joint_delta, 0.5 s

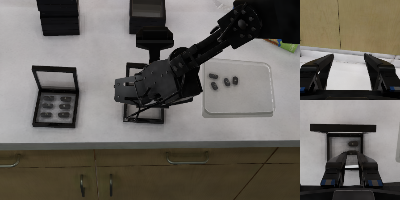R joints 28 41 23 -73 20 105, 423 -155 36, 45 -16 -88, -20 -98 7, 21. L joints 5 -57 66 1 -16 0, 292 313 487, 99 7 10, 7 -100 -2, 65. Camera 1 0 701, 53 -19 -83, -21 -97 9

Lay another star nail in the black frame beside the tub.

R498501500497503504494
